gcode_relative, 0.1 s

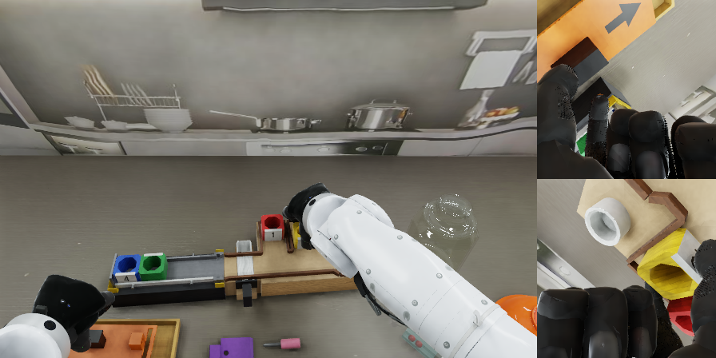R 575 -87 78, 0 0 -100, -99 -14 1, 40, tips -26 -124 179, -27 -183 179, -13 -137 112, 2 -131 102, 13 -132 90. L 364 269 88, 6 -1 -100, 100 6 6, 31, tips -1 130 183, -3 176 182, 2 139 117, 13 138 107, 27 128 86. Camera 73 -8 682, 73 0 -68, 1 -100 1

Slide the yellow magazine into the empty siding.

T1 G91 G1 X2.6 Y0.0 Z0.0 A0.0 B0.0 C0.0 S0.0
T2 G91 G1 X0.0 Y0.0 Z0.0 A0.0 B0.0 C0.0 S34.2
